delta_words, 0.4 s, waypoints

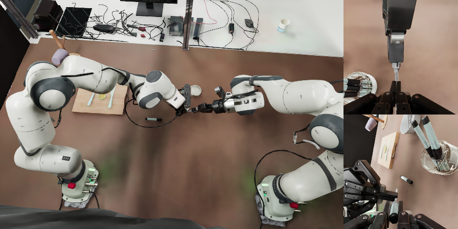R 135 1002 501, -89 45 6, 45 87 20, 15. L 78 1018 502, 44 90 -3, -6 0 -100, 3. Camera 1168, 1 90 43, 100 -1 0

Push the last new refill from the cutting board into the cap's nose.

R left 3 near 1 tipaway 0 close 15 L right 4 up 3 tipright 1 open 25
